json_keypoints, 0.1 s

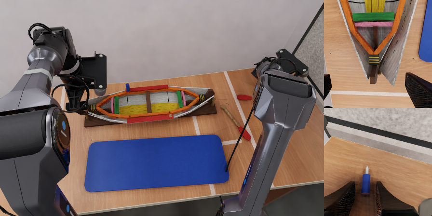R 449 -500 11, 26 -69 -67, -93 -36 1, 27. L 396 182 117, 12 1 -99, -99 1 -12, 99. Camera -31 6 646, 56 -7 -83, -12 -99 0
{"right": {"points": [418.4, -416.7, 92.4, 471.3, -491.2, 11.1, 427.0, -508.2, 11.6]}, "left": {"points": [381.7, 181.6, 236.0, 337.3, 182.8, 109.7, 455.5, 182.2, 124.2]}}

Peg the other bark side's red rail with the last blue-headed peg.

{"right": {"points": [419.5, -419.3, 93.8, 473.4, -494.0, 13.3, 428.6, -511.1, 13.4]}, "left": {"points": [381.6, 181.7, 235.8, 337.0, 182.9, 109.4, 455.7, 182.3, 124.0]}}
